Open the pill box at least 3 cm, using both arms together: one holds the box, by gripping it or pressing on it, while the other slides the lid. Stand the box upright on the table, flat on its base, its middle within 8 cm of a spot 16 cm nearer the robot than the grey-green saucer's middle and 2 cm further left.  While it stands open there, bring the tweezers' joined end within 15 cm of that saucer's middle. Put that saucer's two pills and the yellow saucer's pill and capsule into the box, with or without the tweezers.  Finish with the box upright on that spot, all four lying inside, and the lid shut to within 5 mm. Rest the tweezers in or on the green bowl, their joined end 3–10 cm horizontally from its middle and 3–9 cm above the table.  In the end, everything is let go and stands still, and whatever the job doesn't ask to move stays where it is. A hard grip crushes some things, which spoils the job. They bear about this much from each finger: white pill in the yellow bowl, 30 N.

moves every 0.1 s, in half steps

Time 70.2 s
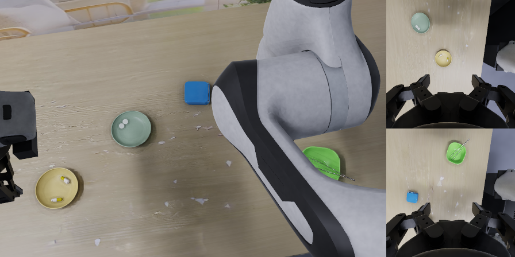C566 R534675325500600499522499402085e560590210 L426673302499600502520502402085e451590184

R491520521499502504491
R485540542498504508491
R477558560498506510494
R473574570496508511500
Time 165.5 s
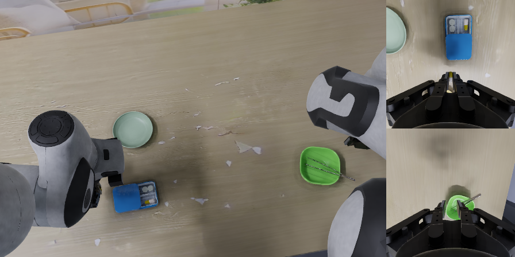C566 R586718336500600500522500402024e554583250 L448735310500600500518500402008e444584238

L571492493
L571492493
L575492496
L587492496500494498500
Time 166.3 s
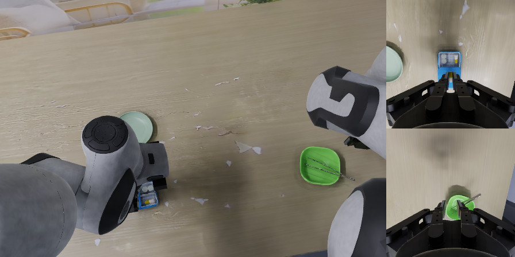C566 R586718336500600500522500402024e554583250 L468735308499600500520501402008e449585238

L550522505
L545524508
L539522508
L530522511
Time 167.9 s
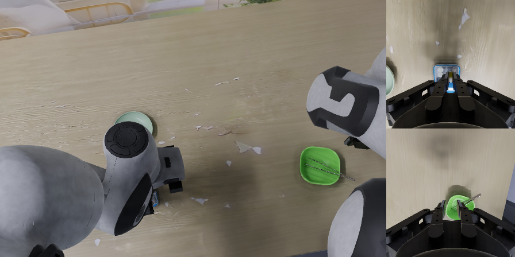C566 R586718336500600500522500402024e554583250 L475741308500600500521500402008e453587246

L503504503
hold
hold
hold
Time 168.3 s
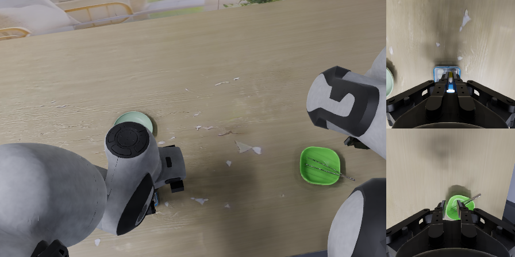C566 R586718336500600500522500402024e554583250 L475742309500600500522500402008e453588247

hold
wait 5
R471502494499500504500 L500496500500500500512
R441504487 L500496500500500500512
R414506482498500508500 L500496500500500500508
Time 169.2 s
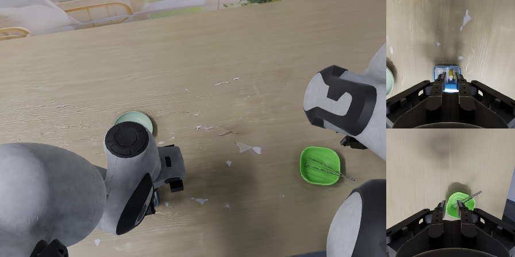C566 R583718336498600499522499402024e553583250 L475742309500600500522500403020e453588247

R427504480
R422502473501502506500
R419500468501504504500 L500496498
R409498464501504506500 L500496498
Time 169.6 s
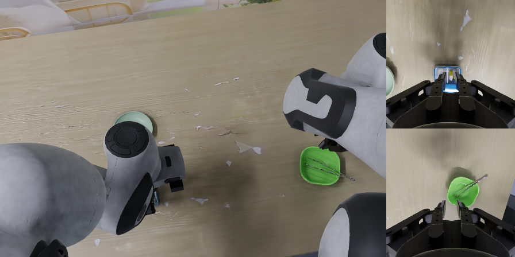C566 R571720335494600498523499403024e552583249 L475742309500600500522500403020e453588247

R427496468 L498496498
R425496468501504504500 L495482497
R424496465 L489466496
R412500463501504504500 L483454492
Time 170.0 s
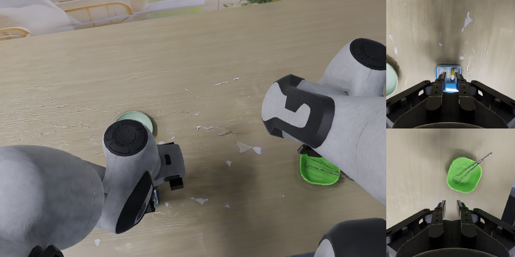C566 R559721332491600497523499403024e550582246 L475740310501600501523501403020e452587245

R431498467 L484458488
R429498466501504504500 L477468485498502498500
R427500468501504504500 L467482481499502494500
R417500466501504506500 L459492479498502489500
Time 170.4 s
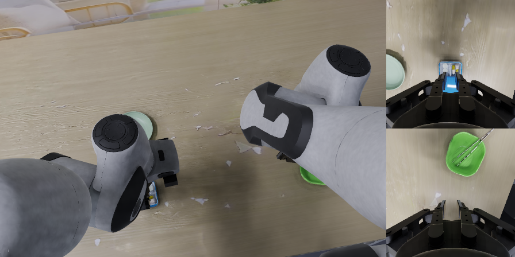C566 R548721329487599496524499403024e548582243 L473735310503600502522501403020e450585239

R435500470 L463496482498500491500
R433500469502504502500 L465498484500500490500
R429500468502506502500 L466500489503500486500
R417502466501506504500 L466502489506502483500
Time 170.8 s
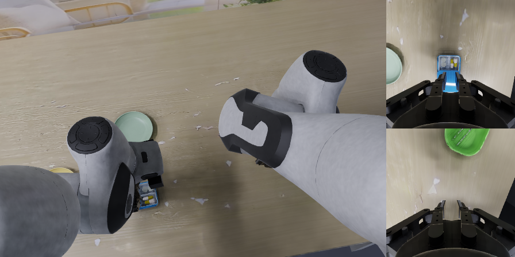C566 R536722326484599494524498403024e547582242 L468735308510600501523499403020e449584237

R438502472503504503500 L469502491505502487500
R436502472503504503500 L469504491507502487500
R436504474503506503500 L471502494507502487500
R424504471503506505500 L469502493508502483500
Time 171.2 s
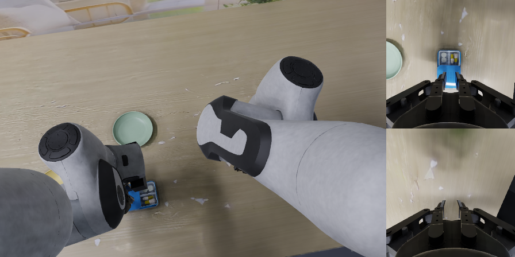C566 R524722323480598493524498403024e546582241 L464735307518598503523499403020e448584236

R443504478506506501500 L473502494504502489500
R441508477506504501500 L473502492504502489500
R437510478506506501500 L475502493503502486500
R425512476503506503500 L473502490504502480500
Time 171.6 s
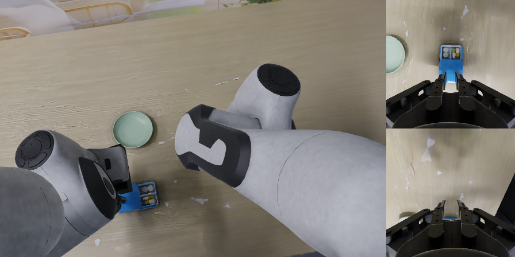C566 R513722319477597492524498403024e546583240 L460735307524597506523501403020e447584237

R445512482504506501500 L480502490501502484500
R440514483503504503500 L479502491502502482500
R435514486503506503500 L477502493502502482500
R421516485503506505500 L473502494503502478500
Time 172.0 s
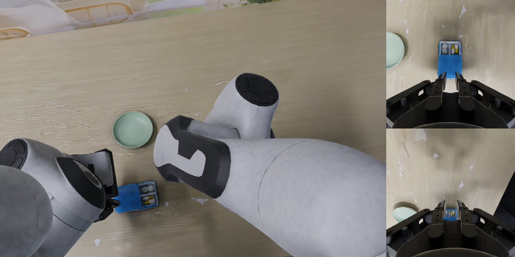C566 R502723316474596492524499403024e545583241 L456736306532595508522501402020e445584237

R439514491503506503500 L478500497502502482500
R439526491502504502500 L476502499502502482500
R438540493501506504500 L475504501502500480500
R432550492501506504500 L473506500503500478500
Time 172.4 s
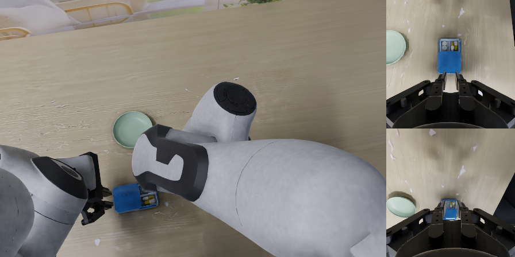C566 R491725313471595492523499403024e543583245 L453736305540591509522501402020e443584237

R450568495501504504500 L473514500503500478500
R471576502501502504500 L477522501502500482500
R492578509 L483526503501502486500
R503572513503502503500 L487528501498502489500
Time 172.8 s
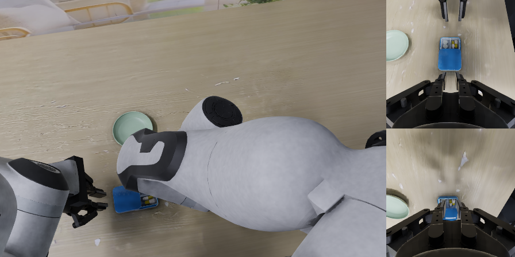C566 R485734311467594491522498402024e539585256 L450737304547587512522502402020e441585239

R505560513 L489528504498502491500
R503550513 L489526504497500493500
R504536511 L489522504497500493500
R506530511 L491524502
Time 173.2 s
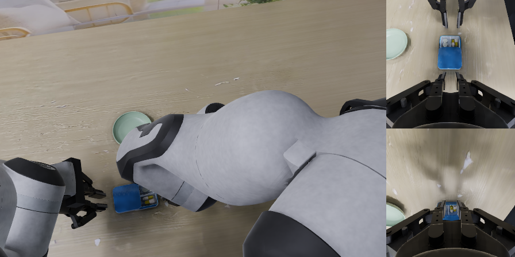C566 R485740311465593490521498402024e536587265 L449739304549586512522501402020e442586243

R506528510505500497500 L493526503
R508526510507500497500 L493530503
R510522510507500497500 L494526501
R512522511507500497500 L494526501
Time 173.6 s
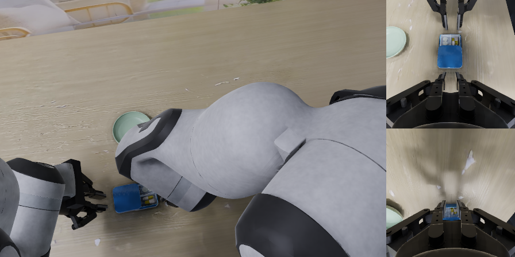C566 R484742311465593490521498402024e535588269 L449741304550586512522501402020e442587245

R512522511505500495500 L496526501
R512518511505500495500 L495522503
R512514509505500495500 L495520503
R514510509505500495500 L495516503
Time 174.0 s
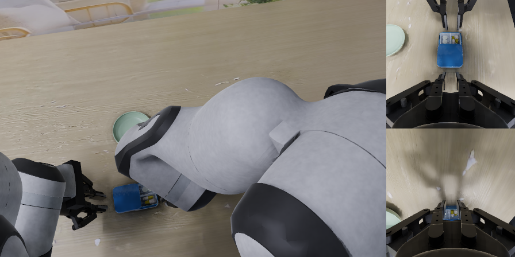C566 R484744311465593490521498402024e534589271 L449742305550586512522501402020e442587247

R514508509507500495500 L496514501
R514506509507500495500 L498512502
R514506509507500495500 L498512502
R513506507 L496510501
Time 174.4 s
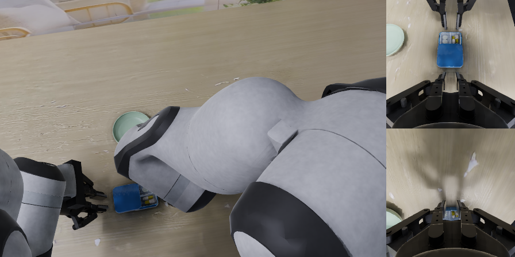C566 R485744312466594492522499402024e534590271 L449743305550586511522500402020e442588249

R509506504 L496508501
R508504502 L496506499
R504502501
hold
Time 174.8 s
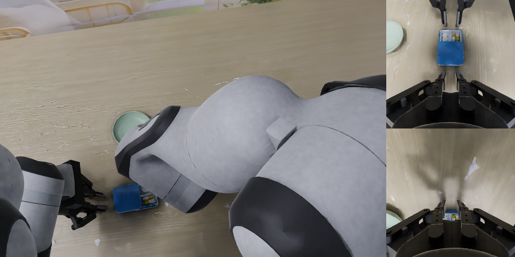C566 R486745312467594493521500402024e534590272 L448744305551586511522499402020e442588250

hold
L502496500
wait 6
R498498500 L506496501
R494498499 L510496502
R490498498 L511498504500502500500
R486498499500502502500 L513498505
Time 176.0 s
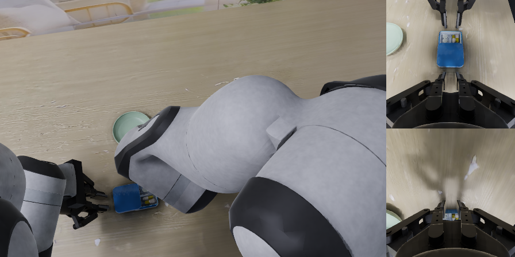C566 R486745312467594493522500402024e534590272 L449744305551585511521500402020e443588250

R488498499 L523498507
R492498500 L531500507
R494500501 L539500508
R496500501 L541500507
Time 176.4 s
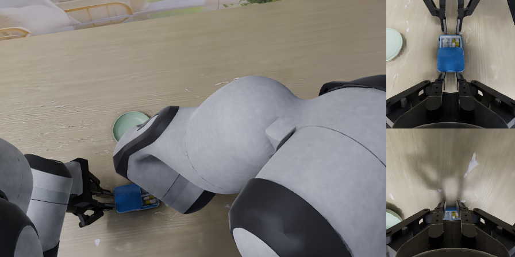C566 R485745312466594493521500402024e533590272 L453743306552585511520500402020e444588250

R496500501 L541502509
R496500501 L539502508
R496500501 L537502508
L533504507497496505500
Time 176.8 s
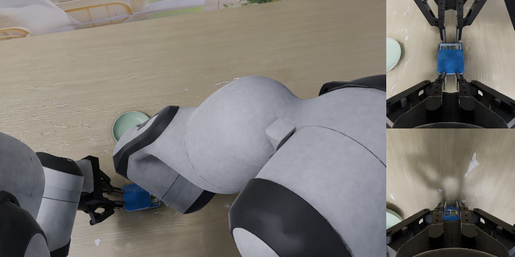C566 R485745312466594493521500402024e533590272 L459743307553584511519500402020e445588250

L527506506496496507500
L518506504498496508500
L514506503496498507500
L514506503497498505500
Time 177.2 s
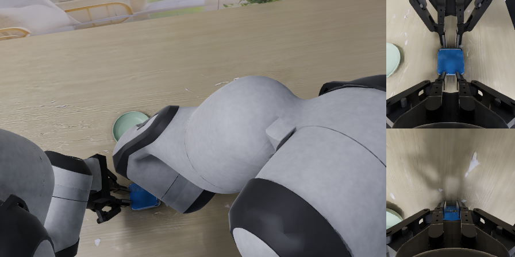C566 R485745312466594493521500402024e533590272 L462743308553584511520501402020e447588250

L516506503497498505500
L518508504497498505500
L514508501496496507500
L508508500496496507500
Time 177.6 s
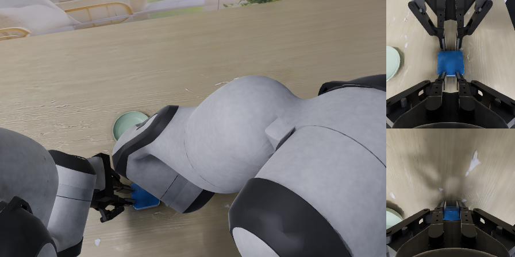C566 R484745313466594493521500402024e533590272 L464742309553584511519501402020e447588250

L506508499496496507500
L506508499496498507500
L506508499496498507500
L506508499497498505500
